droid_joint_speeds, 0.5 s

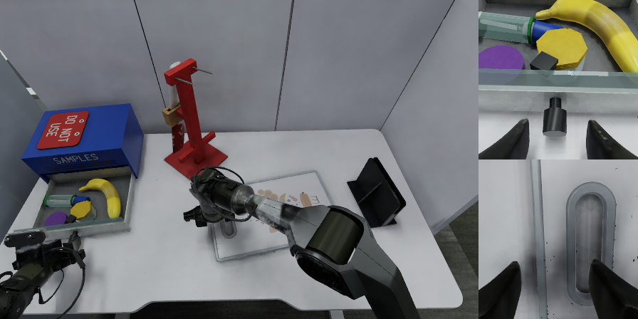R joints 54 132 -103 -8 61 44, 310 65 43, 15 2 -99, 21 -98 1, 48. L joints 59 91 -12 63 -44 -20, 240 435 58, 77 10 -63, 14 -99 2, 42. Camera -11 -10 699, 63 2 -78, 1 -100 -2

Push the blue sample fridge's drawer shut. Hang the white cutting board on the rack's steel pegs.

[0.00, 0.07, 0.03, -0.01, -0.11, 0.01, 0.50, -0.39, 0.26, -0.25, -0.44, 0.05, 0.10, 0.58]
